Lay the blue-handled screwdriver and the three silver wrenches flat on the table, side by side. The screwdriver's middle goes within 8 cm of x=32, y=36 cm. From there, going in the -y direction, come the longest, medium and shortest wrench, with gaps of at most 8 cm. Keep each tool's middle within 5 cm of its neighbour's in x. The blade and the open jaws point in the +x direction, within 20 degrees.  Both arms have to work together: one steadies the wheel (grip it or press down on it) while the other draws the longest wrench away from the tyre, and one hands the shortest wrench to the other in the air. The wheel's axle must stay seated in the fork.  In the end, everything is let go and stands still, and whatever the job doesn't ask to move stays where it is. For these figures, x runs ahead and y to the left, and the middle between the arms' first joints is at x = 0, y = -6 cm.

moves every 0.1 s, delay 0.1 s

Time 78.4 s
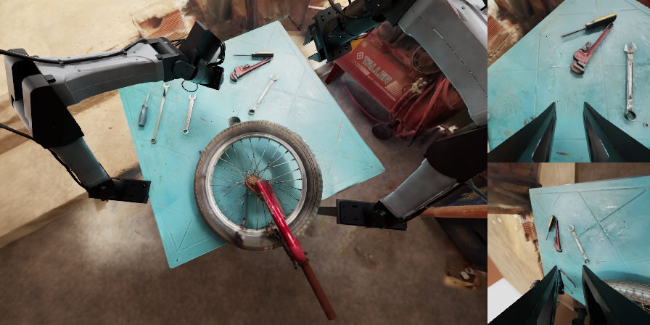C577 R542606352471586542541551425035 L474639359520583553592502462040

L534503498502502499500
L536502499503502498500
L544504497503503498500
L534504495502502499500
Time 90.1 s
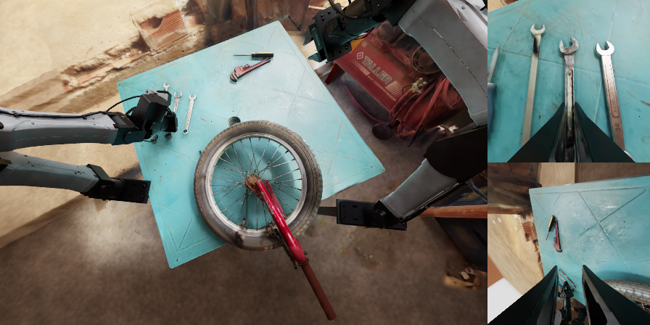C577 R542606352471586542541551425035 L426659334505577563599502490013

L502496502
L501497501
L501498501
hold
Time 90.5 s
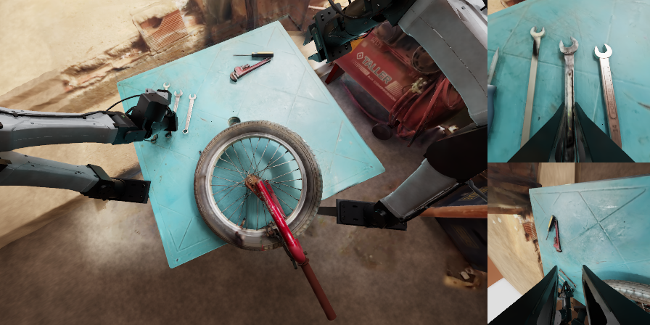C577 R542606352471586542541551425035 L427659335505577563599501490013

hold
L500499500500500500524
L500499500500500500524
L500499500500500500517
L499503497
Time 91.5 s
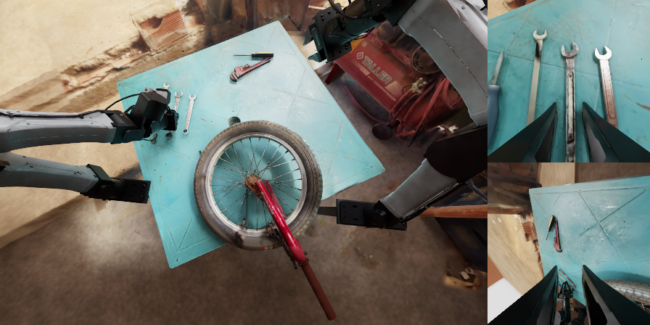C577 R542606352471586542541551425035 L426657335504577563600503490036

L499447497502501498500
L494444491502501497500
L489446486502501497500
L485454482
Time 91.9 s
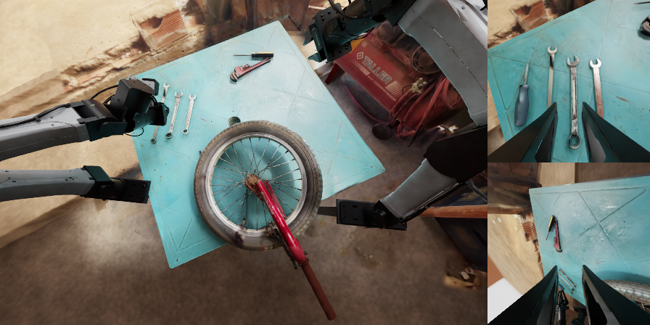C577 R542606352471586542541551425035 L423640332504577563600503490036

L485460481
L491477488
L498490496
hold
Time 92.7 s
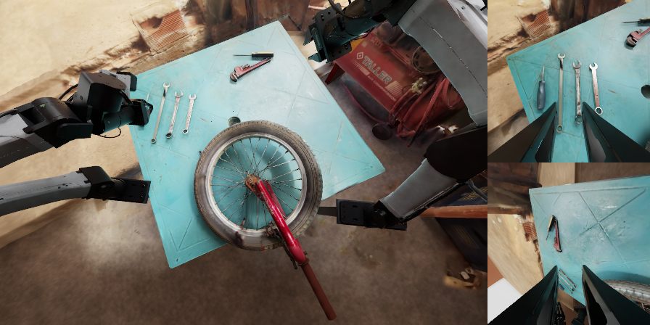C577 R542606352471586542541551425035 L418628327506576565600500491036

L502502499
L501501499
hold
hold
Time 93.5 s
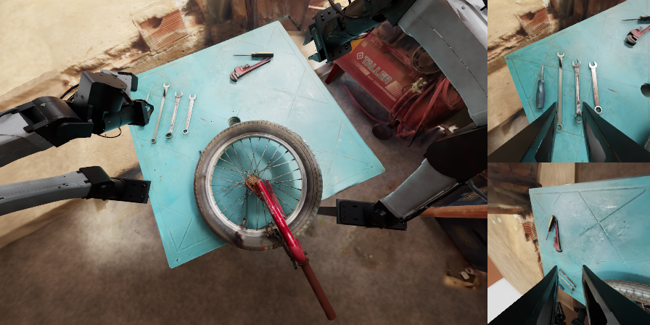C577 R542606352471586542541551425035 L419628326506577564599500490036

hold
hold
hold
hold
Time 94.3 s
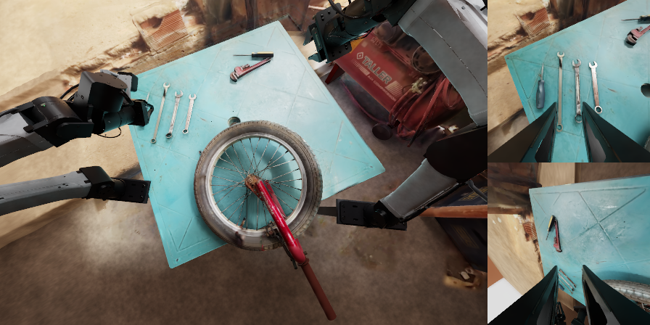C577 R542606352471586542541551425035 L419628326506577564599500490036

done
